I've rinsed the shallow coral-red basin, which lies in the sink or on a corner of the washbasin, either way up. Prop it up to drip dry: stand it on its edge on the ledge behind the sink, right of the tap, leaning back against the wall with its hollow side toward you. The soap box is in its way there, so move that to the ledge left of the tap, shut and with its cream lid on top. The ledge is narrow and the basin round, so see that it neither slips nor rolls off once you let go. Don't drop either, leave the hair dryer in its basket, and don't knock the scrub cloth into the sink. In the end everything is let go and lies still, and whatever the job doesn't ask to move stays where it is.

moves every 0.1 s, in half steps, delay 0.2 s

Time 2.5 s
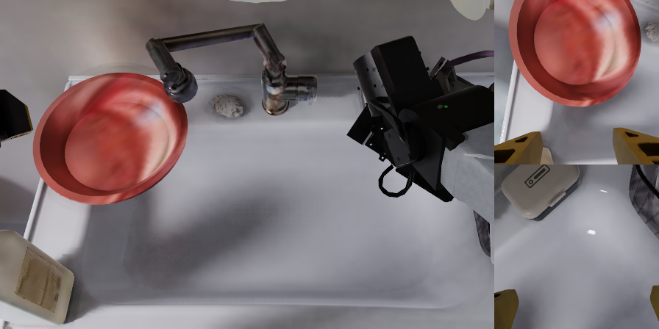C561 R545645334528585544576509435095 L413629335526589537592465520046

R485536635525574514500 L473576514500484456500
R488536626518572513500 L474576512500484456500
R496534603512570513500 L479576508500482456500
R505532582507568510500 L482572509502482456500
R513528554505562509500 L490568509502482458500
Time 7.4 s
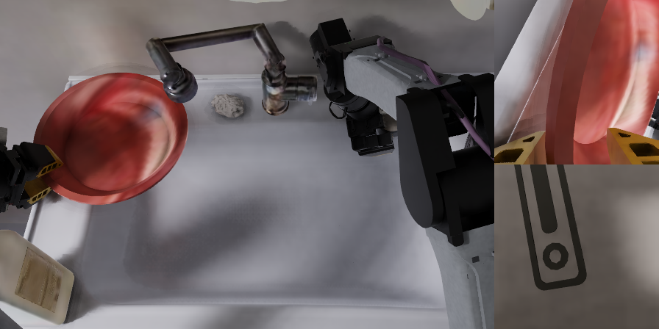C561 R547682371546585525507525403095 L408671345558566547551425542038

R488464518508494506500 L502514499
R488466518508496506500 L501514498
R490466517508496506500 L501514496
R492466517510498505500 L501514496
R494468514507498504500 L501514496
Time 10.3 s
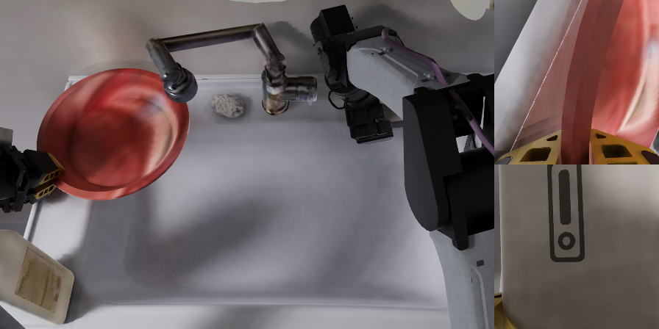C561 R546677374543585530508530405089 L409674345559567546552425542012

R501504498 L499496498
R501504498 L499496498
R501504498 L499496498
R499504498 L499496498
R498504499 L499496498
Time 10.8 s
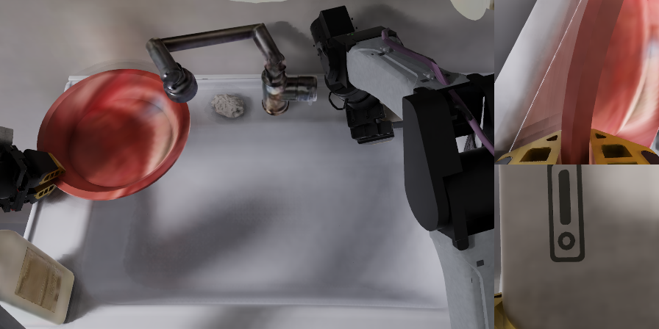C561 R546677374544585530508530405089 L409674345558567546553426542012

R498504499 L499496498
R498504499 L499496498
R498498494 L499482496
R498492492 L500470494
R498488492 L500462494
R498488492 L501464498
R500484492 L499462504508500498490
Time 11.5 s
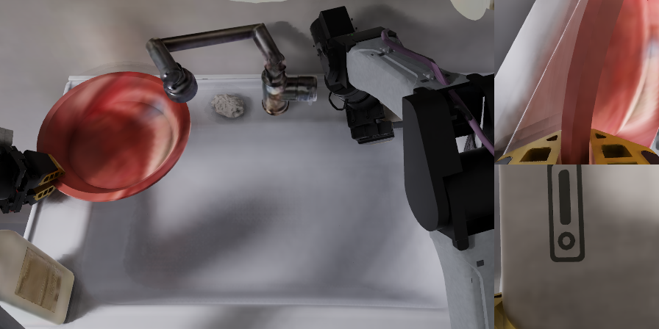C561 R546677374544584530508530405089 L409673344558569544553428544012

R500482492 L496460507512500497490
R499480490 L495458510514500498490
R497478490 L493454512514500498490
R499474490 L494450514516500499490
R499472490 L493448519518500499490
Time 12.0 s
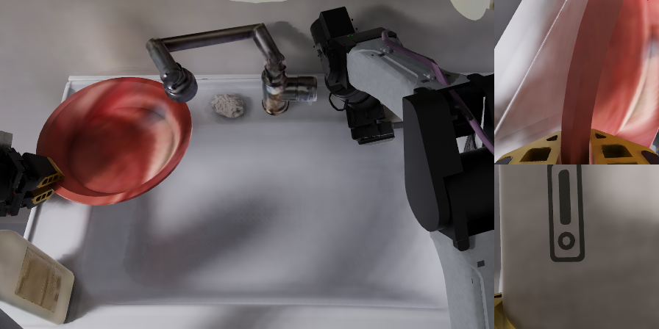C561 R546677374544584530508530405089 L410671341558570541552429548012

R499472490 L491450521521500500490
R498472492 L490456524521500500490
R498472494 L491460526521500500490
R497472497 L491464526520500498490
R498474499 L491464526520500498490
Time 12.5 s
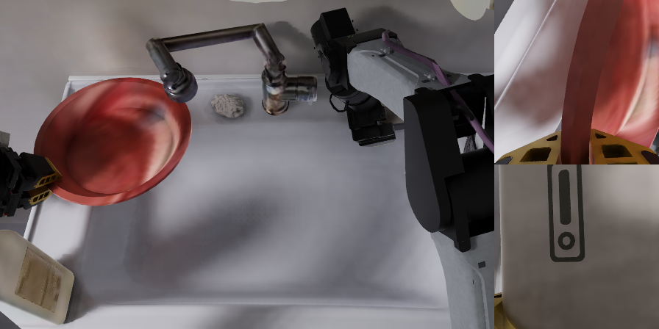C561 R547677373545585529508529405089 L411669340558571540552430549012

R497476505 L491464526520500498490
R496478509505500503490 L493464527520500498490
R496486509505500503490 L495466526520502498490
R498494509 L498472523518502497490
R498496509 L501482516513502496490
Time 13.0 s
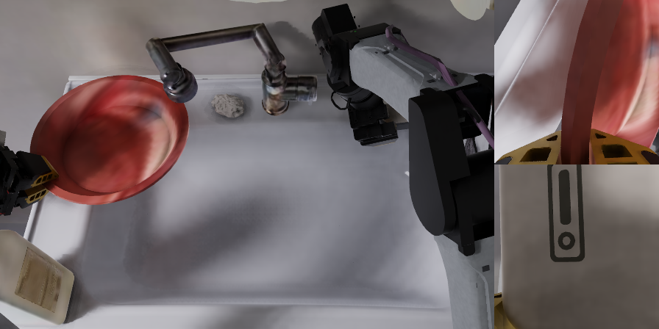C561 R547674371544585528508528404089 L409667341557571542553429547012

R498496509 L503492510507500496490
R498496509 L501498504
R498496507
R498496507
R499498504
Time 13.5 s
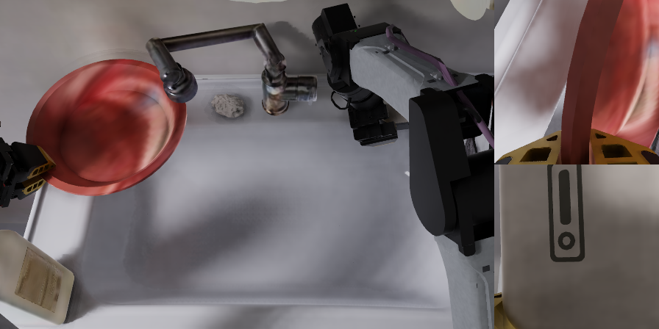C561 R546674372543585528508528404089 L409664343558567546552426542012

hold
hold
hold
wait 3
R490488480500480500490
R480476460498458499490
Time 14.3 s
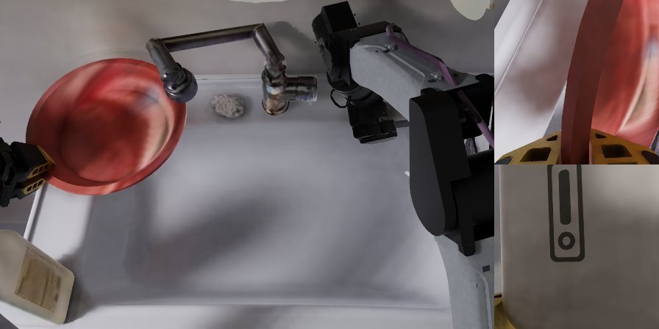C561 R546674372543585529508529405089 L409664343558567546552426542012

R472462439496438499490
R460450441498426499490
R453448445500418500490
R452456441499414498490
R457462431497412497490 L527494492498512501490
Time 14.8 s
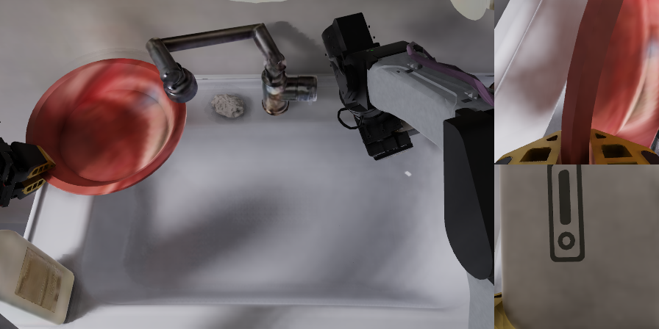C561 R544667361534586538531527409089 L409664343558567546552426542012

R460464426497412497490 L554486487497526503490
R460464420498410499490 L589480477495540505490
R462466417499410498490 L613472468496550507490
R463468413500410500490 L627474457497552511490
R466472410500410500490 L628482447495552512490
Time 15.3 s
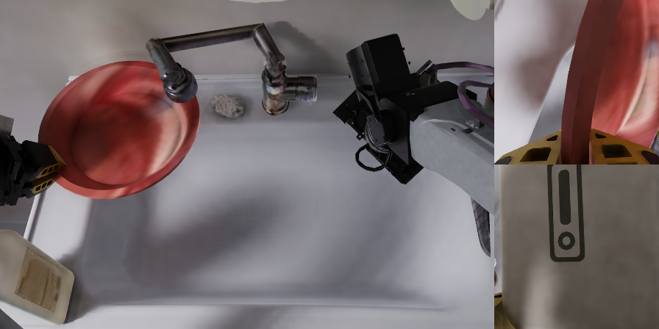C561 R539656345512587548571527435089 L416663342563567540556426536012

R467474406498410501490 L627502435491546511490
R471478400496410499490 L624518431489544512490
R470482394494410500490 L621524430493536512490
R469486390494408500490 L617522435502532514490
R469488386492410500490 L611508445516520514490
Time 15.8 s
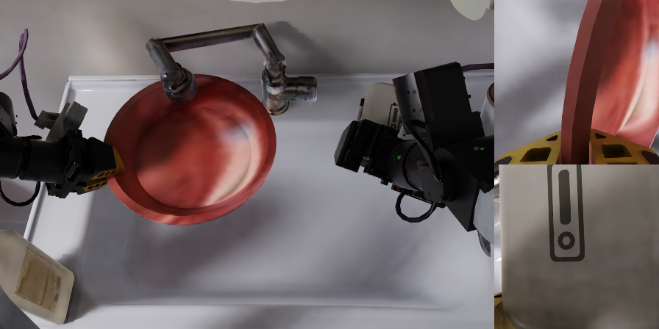C561 R535645328485585551593529477089 L443659336570569519567427516012

R469490386492410500490 L608496457527512513490
R470492388490414503490 L599484476539502512490
R469490392491418505490 L592476494546494508490
R474494424491438505490 L581478521552488506490
R477494455493458506490 L572478540554484505490
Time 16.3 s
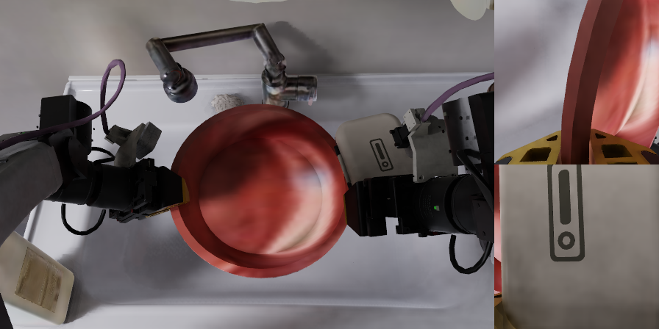C561 R533639309465586538593528522089 L468658323570569516571429496012

R480494481498476507490 L560478564556482507490
R484496494498484509490 L552476579558478506490
R485496498500490508490 L544472589560476508490
R484496501500490508490 L542468594562476507490
R486496502500494506490 L535464594560478508490
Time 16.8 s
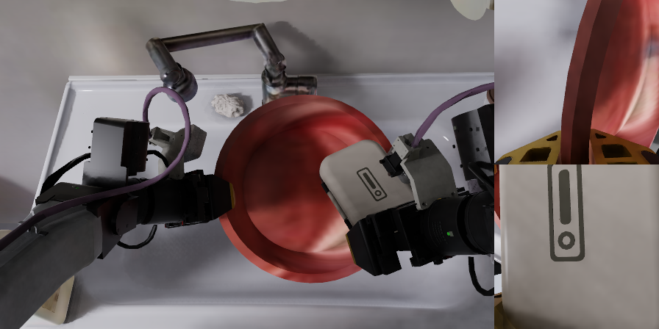C561 R531638301459587528588528539089 L484656323569565532572433480012

R490498503499496504490 L531468593558478506490
R495500504 L514474577547478505490
R497502503 L503476562537480504490
L493474550530482502490
L494474543527484501490
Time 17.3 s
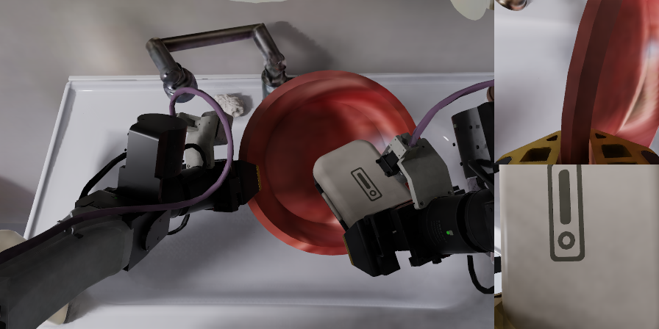C561 R530638301456586526585531541089 L492655331566559547575441469012

L495476541525486501490
L496476538525486499490
L496478537523488500490
L497478532520490498490
L499476527518492499490
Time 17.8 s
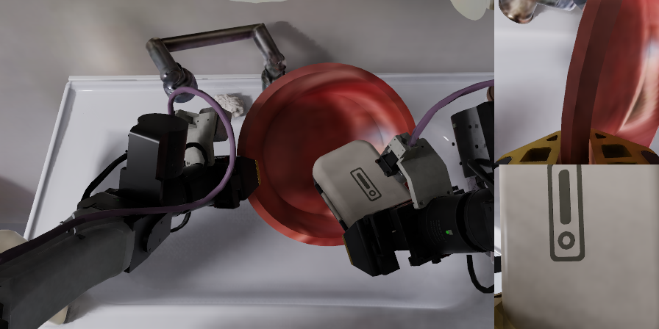C561 R530638301456586526585531541089 L491654333564557551576443469012

L502476522514494498490
L502480516512498497490
L503486510508500498490
L502490506
L501496502
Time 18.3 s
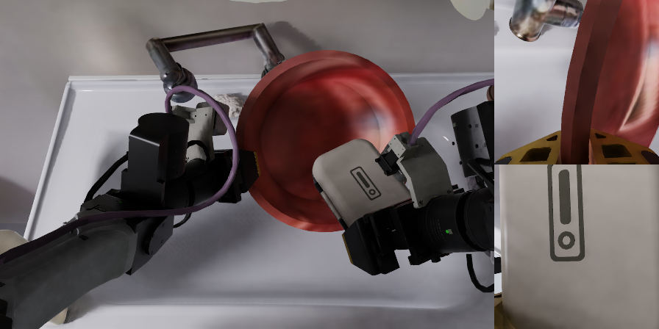C561 R530638302456586527585531542089 L491652336561554558578446468012

hold
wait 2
L513488523511502501490
L528474546521504502490
L537464564530504504490
L547442578540506503490
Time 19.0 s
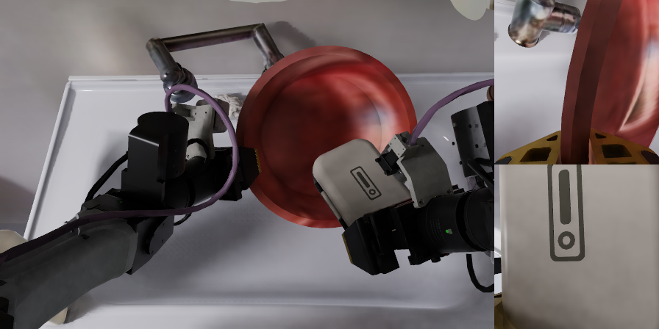C561 R530638302456586527586532541089 L492652337562553559577446467012

L549426586548506501490
L549424586548506501490
L551428583548506501490
L554432580546508501490
L555436576544508502490
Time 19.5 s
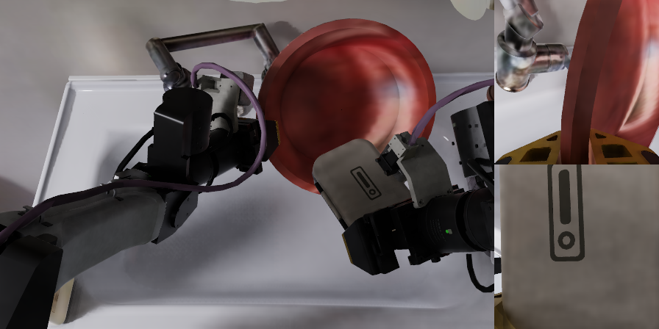C561 R530638302456586527586531541089 L500647351563542565577457453012

L561438574543510504490
L565438573543510506490
L552446558535508507490
L555454553533508507490
L559460554532510510490
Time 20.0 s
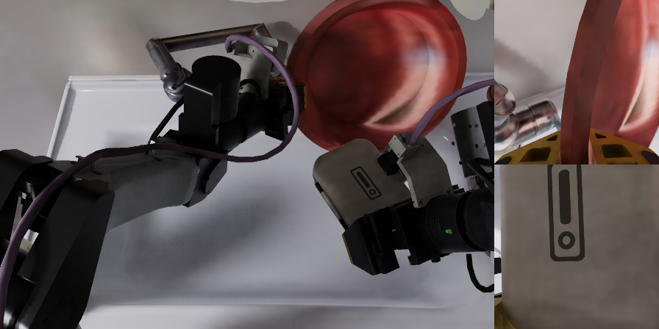C561 R530638302456586527586531541089 L510642363567532567574469441012

L554468549527508509490
L561472547527508509490
L565476546529510508490
L557476540525508507490
L559480539524508505490
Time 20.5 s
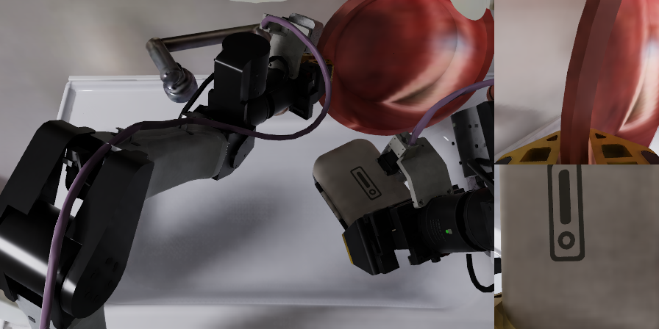C561 R530638302456586527586531541089 L521640371570527566571483432012

L559480537523508506490
L557478540522506504490
L548482538519506507490
L535488536513504509490
L526490534509502510490
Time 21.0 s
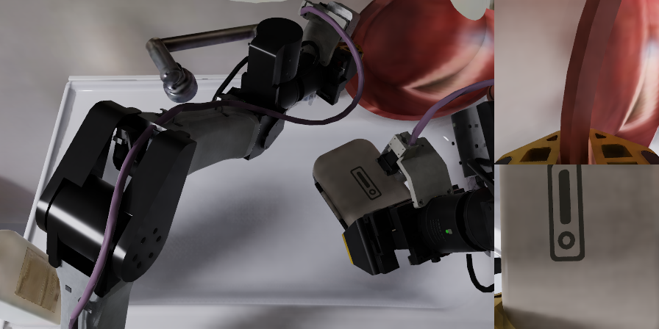C561 R530638302456586527586531541089 L532641378574523564566495425012

L516500527505502511490
L510508520503500510490
L507514517501500510490
L504514515500500508490
L504512513500500506490
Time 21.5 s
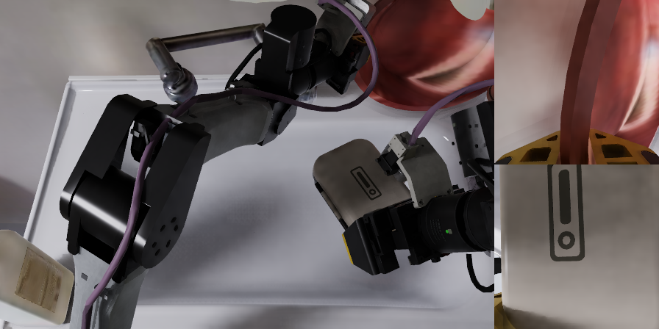C561 R530638302456586527586531541089 L536641382574523563565502424012

L504510513502500506490
L503512512
L501512510
L500514508
L500512508
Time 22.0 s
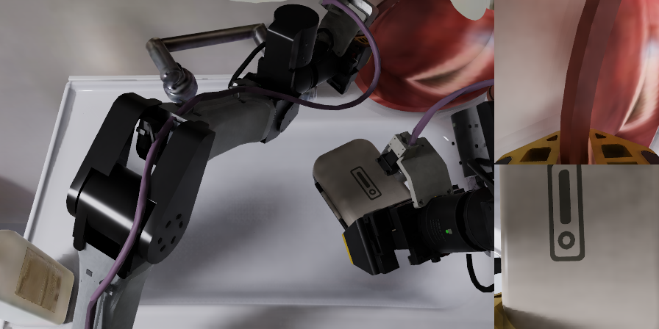C561 R530638302456586527586531541089 L537643383574524563564505423012

L500514508
L500514508
L497514505
L497514503495498504490
L496514501495498504490
L498514501495498504490
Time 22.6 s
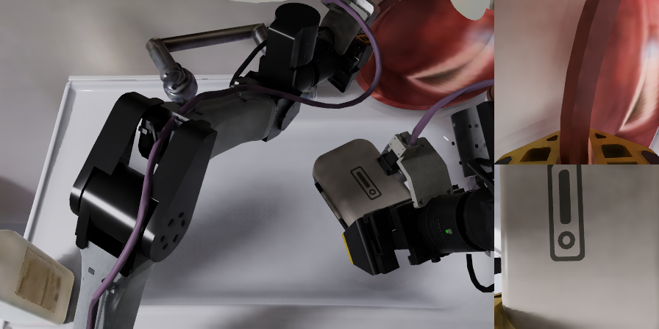C561 R530638302456586527586531541089 L538642384574524563564506423012

L496514499
L496514499
L498514499
L498514499
L498512499
L498512499
L498512499
L499512496
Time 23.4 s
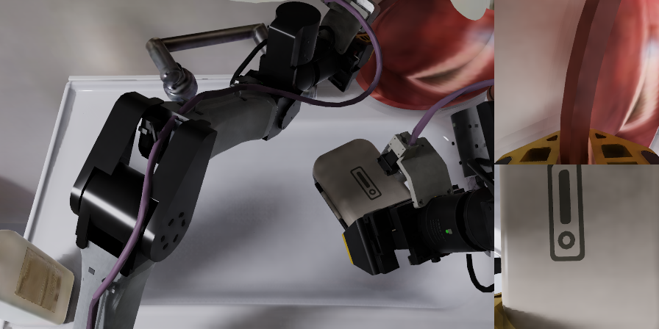C561 R530638302456586527586531541089 L538643384574524563564505423012

L498512499
L498512499
L498512499
L499510496
L499512496
L499512498
L498510499
L498510499
L498510499497500503524
L499510498497500503524
L499508498499500502520
L502492499
L502484501507500496500
L502482501507500494500
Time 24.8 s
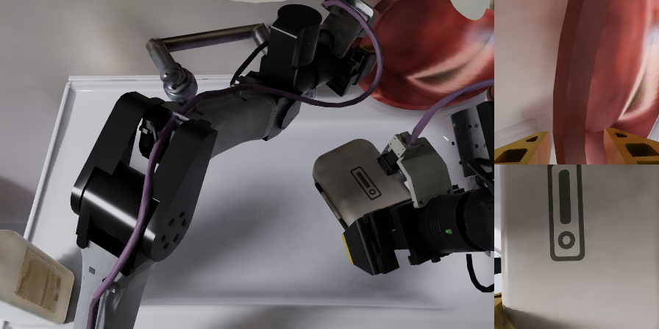C561 R530638302456586527586531541089 L537646384573529562564504423035

L484476486507500494500
L465472471505500496500
L454470449
L454434442510500493500
L459416429516506491500
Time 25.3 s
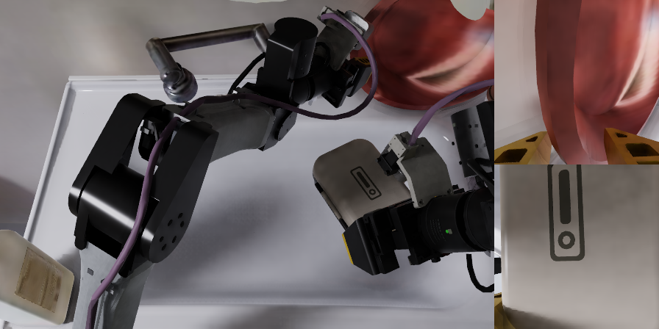C561 R530638302456586527586531541089 L533653379571534561564503423035

L463422413517510493500
L442448406510518499540
L424466407507524504540
L409480414504528507540
L404488413504530507520
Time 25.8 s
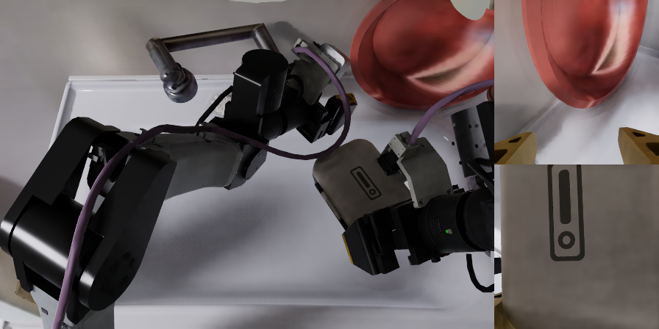C561 R530638302456586527586531541089 L521649361573535558561505421074

L410500403502532508511
L417512393500534508500
R488520516502474501490 L422516387500536508500
R476542534504450501490 L424518387500536508500
R466558547507428502490 L425518384500534506500
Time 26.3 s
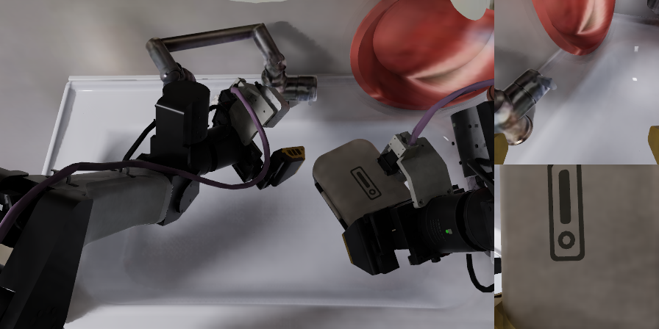C561 R530639302456586526585531542089 L499653345577541549550508414093

R458554556514416506490 L429522381500534506500
R454542559524410512490 L441520390499532504500
R451538562527408515490 L454518403499530502500
R452542557525408516490 L465514412498528501500
R450546552521406517490 L465516414496524499500
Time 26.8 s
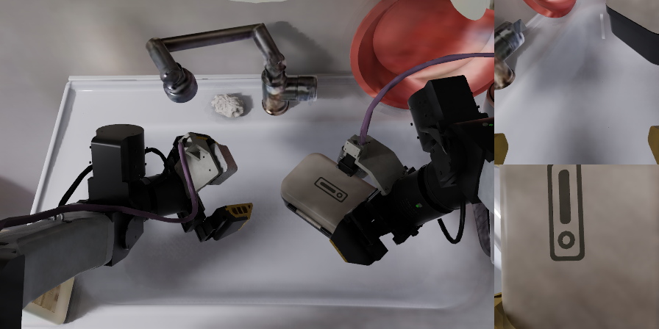C561 R525653310451587503563533571089 L484659330579547540540510409093

R452548545520406517490 L481506433497520497500
R453550540518408518490 L498498451496516495500
R458546527513414517490 L509492466498514492500
R463542517509420518490 L509488474498510492500
R469536507507426517490 L510488476498508492500
